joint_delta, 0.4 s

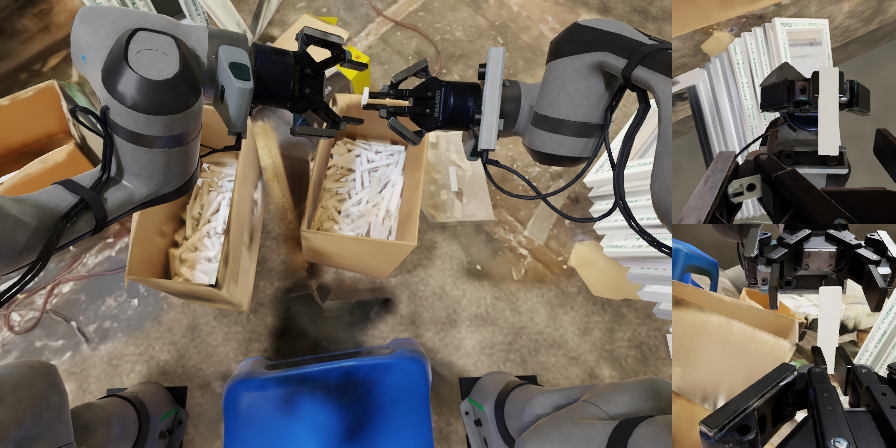R joints 20 -2 -15 -134 96 98 22, 498 -87 400, 9 100 0, 90 -8 42, 14. L joints -71 -7 39 -121 -78 134 130, 479 -68 441, 8 -92 -39, 92 -9 39, 74. Camera 127 -17 907, 31 -2 -95, -3 -100 1

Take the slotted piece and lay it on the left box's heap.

R501506500505499499502486 L499503497500492513517501
